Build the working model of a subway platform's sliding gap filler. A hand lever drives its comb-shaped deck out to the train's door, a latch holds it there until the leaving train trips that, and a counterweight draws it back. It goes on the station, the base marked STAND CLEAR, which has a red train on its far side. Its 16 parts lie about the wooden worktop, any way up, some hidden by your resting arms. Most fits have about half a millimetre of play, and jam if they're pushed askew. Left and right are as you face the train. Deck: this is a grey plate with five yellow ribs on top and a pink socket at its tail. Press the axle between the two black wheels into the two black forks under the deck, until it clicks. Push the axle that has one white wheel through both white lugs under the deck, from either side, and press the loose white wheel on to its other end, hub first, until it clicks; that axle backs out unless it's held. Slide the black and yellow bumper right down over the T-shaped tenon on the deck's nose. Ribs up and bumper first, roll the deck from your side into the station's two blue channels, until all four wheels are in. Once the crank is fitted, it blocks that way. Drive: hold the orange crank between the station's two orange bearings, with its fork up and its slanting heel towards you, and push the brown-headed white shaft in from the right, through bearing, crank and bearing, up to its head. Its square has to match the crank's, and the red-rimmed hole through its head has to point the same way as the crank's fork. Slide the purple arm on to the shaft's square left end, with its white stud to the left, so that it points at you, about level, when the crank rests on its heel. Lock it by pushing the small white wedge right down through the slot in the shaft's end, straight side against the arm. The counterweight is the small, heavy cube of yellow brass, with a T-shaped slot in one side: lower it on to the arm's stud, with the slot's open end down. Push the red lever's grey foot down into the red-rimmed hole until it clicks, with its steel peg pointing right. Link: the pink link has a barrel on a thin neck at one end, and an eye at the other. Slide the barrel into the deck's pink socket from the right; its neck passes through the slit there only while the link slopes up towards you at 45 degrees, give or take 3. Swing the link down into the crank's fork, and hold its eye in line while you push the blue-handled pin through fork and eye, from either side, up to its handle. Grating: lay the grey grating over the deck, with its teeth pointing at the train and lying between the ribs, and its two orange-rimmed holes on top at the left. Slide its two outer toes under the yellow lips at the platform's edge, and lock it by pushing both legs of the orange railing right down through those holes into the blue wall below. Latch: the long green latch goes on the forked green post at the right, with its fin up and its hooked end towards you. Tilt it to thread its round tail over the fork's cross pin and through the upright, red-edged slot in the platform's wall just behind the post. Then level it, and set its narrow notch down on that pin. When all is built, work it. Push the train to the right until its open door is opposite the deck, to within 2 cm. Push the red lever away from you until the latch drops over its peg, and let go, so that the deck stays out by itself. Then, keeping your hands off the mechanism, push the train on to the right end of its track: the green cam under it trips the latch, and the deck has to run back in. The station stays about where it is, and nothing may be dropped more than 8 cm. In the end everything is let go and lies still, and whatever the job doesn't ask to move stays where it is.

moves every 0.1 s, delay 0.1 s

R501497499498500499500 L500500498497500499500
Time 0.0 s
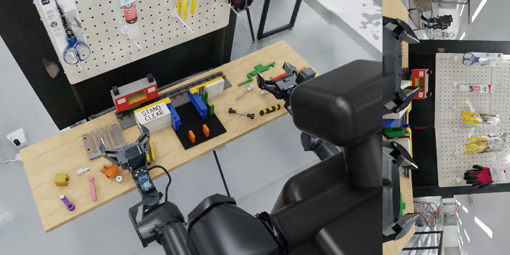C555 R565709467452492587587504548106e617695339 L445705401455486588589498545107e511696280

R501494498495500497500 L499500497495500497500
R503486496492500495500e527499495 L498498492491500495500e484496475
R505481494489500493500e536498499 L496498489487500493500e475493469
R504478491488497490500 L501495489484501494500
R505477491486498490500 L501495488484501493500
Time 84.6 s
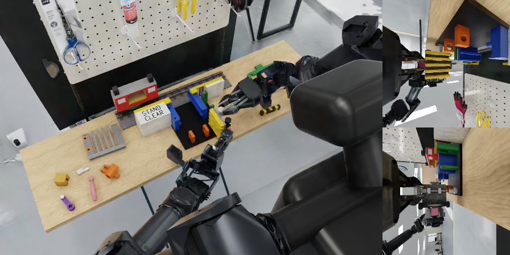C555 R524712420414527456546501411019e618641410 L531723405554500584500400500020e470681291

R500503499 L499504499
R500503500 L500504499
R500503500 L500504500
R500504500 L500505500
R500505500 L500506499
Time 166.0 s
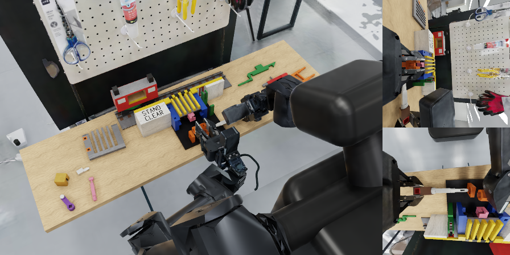C555 R546735433481590539459457580022e628664397 L508719413454507589589506545023e482686303

L500506501499500501490
L501505502500500499490
L499504501502500496490
L498505499503500494490
L499507498502500496490
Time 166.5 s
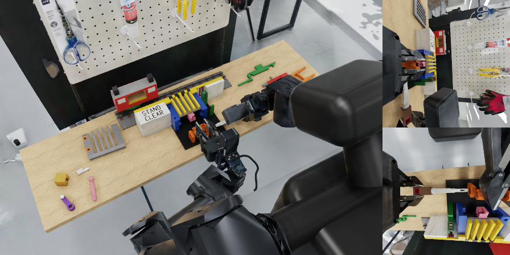C555 R546735433481590539459457580022e628664397 L508721413455507589589504545023e483687303

L499509499e508505496
L499508499500500499490
L500509499
L500508500
L500508500
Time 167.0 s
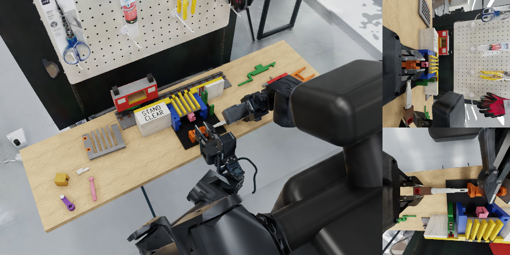C555 R546735433481590539459457580022e628664397 L508725413455507589589500545023e486689302

L500506500
L500503500
hold
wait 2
R498501500501500500490
R496501499
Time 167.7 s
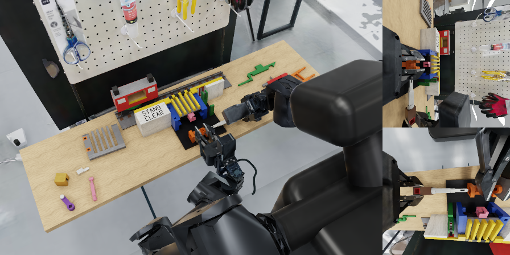C555 R546735433481590539459456580022e628664397 L508727413455507589589500545023e487689302

R494501497
R493501496
R494501496
R494502495
R493502495
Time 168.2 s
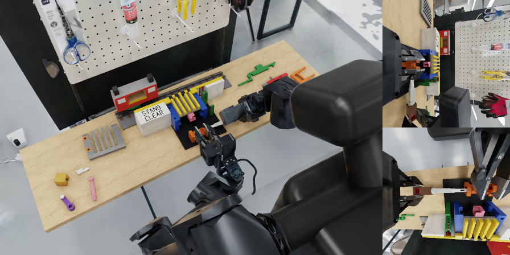C555 R543735432481590540460456580022e626665397 L508727413455507589589500545023e487689302

R494501496
R494501496
R494501496
R493501495
R493501496e495506495
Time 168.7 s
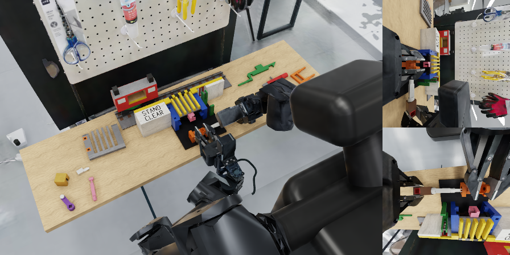C555 R540735431481590540460456580022e623666397 L508727413455507589589500545023e487689302

R493501496e494507495
R494502495
R494501495
R493501495
R494502496
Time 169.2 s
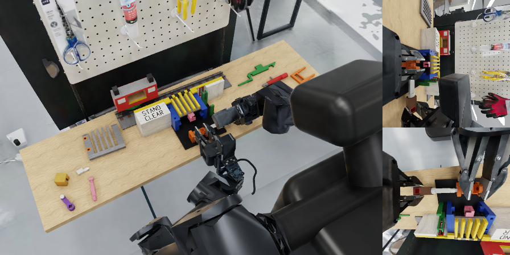C555 R538735429481590540460456580022e620667396 L508727413455507589589500545023e487689302

R494501496
R493501495
R493501495
R494501496
R494501496e495506495
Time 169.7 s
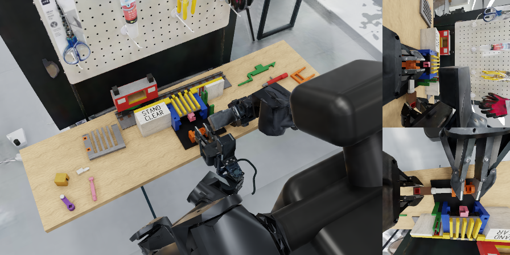C555 R535735428481590540460456580022e617668395 L508727413455507589589500545023e487689302

R493501496e494507494
R492502494
R490500494
R488500493
R500500500500500500490
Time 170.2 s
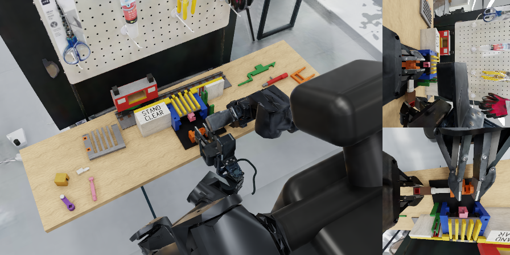C555 R534736427482590540460456581022e616670394 L508727413455507589589500545023e487689302

R500500500
R502501501
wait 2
R500500499
R500500499500498501490
R499500499
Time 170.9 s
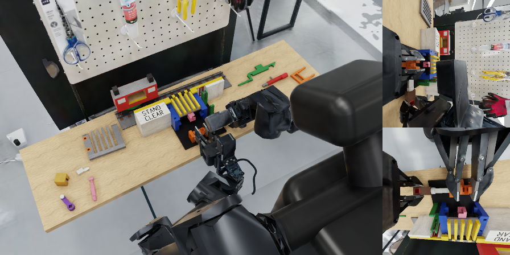C555 R533736427482590540460456580022e615670394 L508727413455507589589500545023e487689302

R498500498
R496500497
R494500496
R494500496
R494500496e495506494
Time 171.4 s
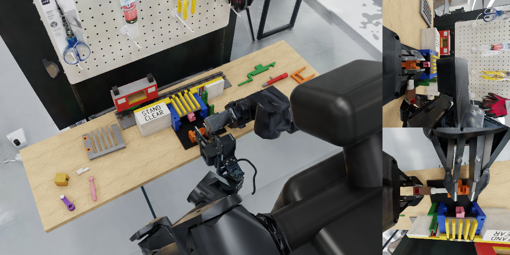C555 R532736427481590540460456580022e615670393 L508727413455507589589500545023e487689302

R494500496e496507494
R493501495
R495500496
R496499497
R496499497
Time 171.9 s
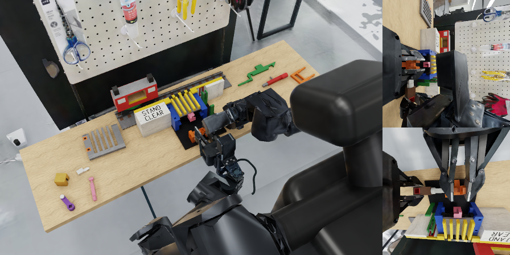C555 R531736426482590540460456580022e613672392 L508727413455507589589500545023e487689302

R496499497
R496499497
R496499497
R496499497
R497499498
R497499498
R498500499
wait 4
L499500500500500500514
L500500500500500500514
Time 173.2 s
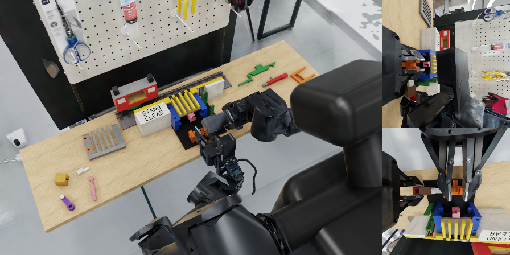C555 R530736425481590540459456580022e613672392 L508727413455507589589500545023e487689302

L500500500500500500512
hold
hold
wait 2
R501500500500501499490
hold
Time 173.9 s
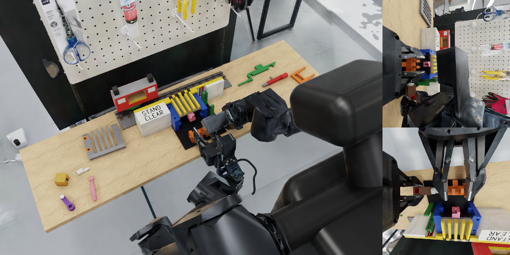C555 R530736425481590540459456580022e613672392 L508727413455507589589500545036e487689302

R502500501501501498490
R503500502502501497490
R500500501
R498501499e495505494
R497501498e495507493
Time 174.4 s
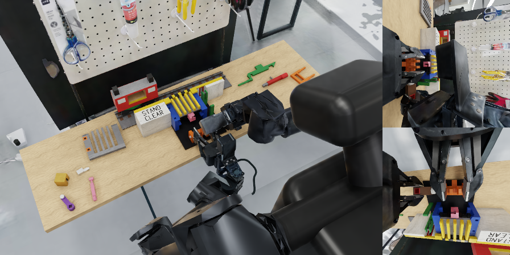C555 R529735425483590541459456580022e610671392 L508727413455507589589500545036e487689302

R497503497
R498502499
R498502499
R497501499
hold
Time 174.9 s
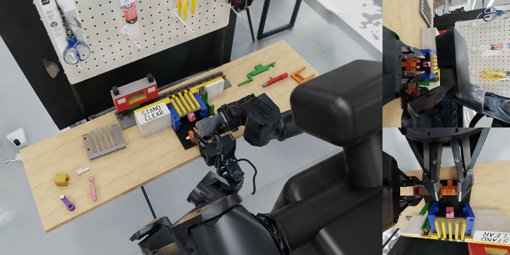C555 R526735423483590541459456580022e608673390 L508727413455507589589500545036e487689302

R499501500e497506493
R498502499e496507492
R498503498
R498502499
R497502498
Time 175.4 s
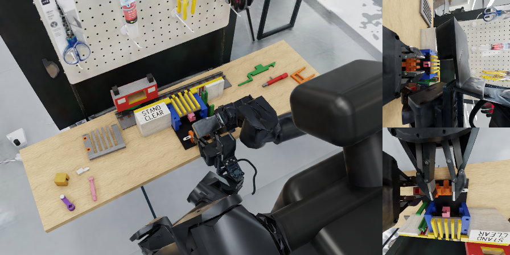C555 R524735422483590541459456580022e606675388 L508727413455507589589500545036e487689302

R499502499
R499502499
R499502499e497506492
Re498506493
R500500500
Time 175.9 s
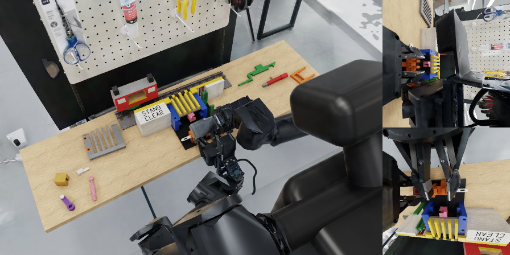C555 R523735421484590541459456580022e604676386 L508727413455507589589500545036e487689302

R500500500
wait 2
R500500500500500500515
R500500500500500500515
R500500500500500500512
R502501502
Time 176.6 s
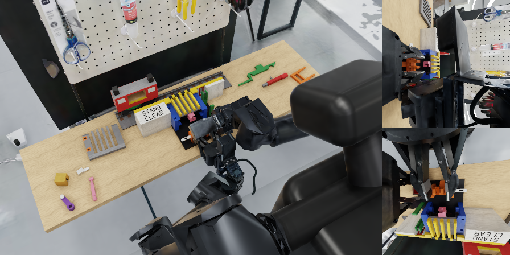C555 R522735421484590541459456580033e604676386 L508727413455507589589500545036e487689302

R502501502
R503501502
R503501502
R503501502
R503501502
R503501502
R502501501
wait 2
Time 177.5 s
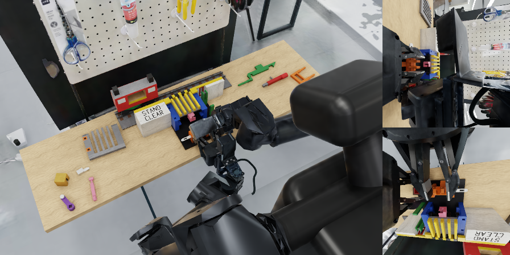C555 R522735421484590541459456580035e604676386 L508727413455507589589500545036e487689302

R505498502
R509495503
R518490506 L500496500
R524486508 L499491500
R524485508499500502500e529501503 L492484496498500499500
R521486506498500505500e531504497 L485478493497499498500
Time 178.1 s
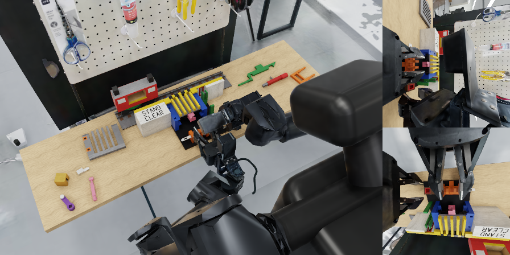C555 R529731423483590541459456580035e611675388 L508725412455508589589500545036e485688301

R515493500495501508500 L476479489495498496500
R508497498494501509500 L468482486494497495500
R505498497494501509500 L470485487494498496500
R504498496494501509500 L472488485493498495500
R503498496493501510500 L470490484493498494500
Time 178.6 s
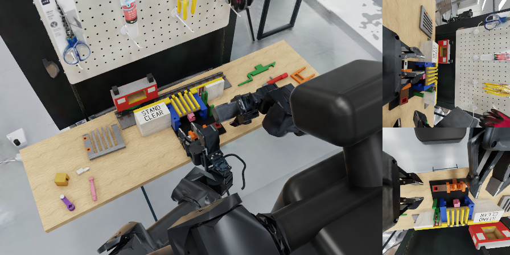C555 R533726423469589533466457584035e624678385 L495718406453523586588498548037e471682293

R502499496493501510500 L467490484493498495500
R503500498496502506500 L480493491496499497500
R502500497496501506500 L480493491496499497500e489490486
R500498495494500509500 L475496486493498495500e485485482
R502498497494501510500 L467495482492497494500
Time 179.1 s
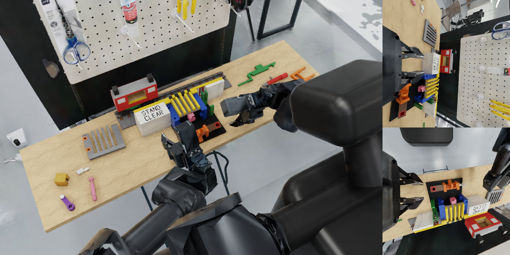C555 R533725421456586525474461588035e630681379 L482715399454537580586496551037e462674286

R503500498496501506500 L480496490495499497500
R503500497496501506500 L479496490495499498500
R500498496494501509500 L475499486493499495500
R502499497493501510500 L466495484492498495500
R502500498496501506500 L479495491495498497500
